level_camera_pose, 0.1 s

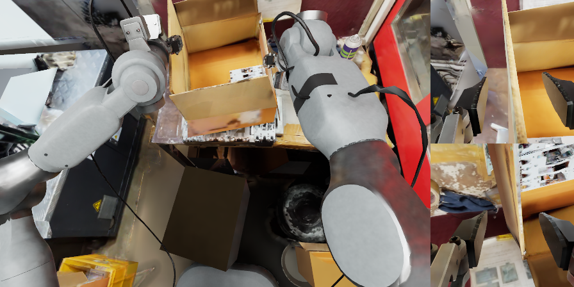R 83 597 509, -12 79 61, -98 -20 7, 52. L -226 440 512, -11 52 85, 99 6 9, 51. Camera 848, -18 91 37, 98 19 0
R521649377488579561402480507052 L443610378489552585599506509051

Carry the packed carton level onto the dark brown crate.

R520650378488579560401483503050 L443611378489553584599505510050
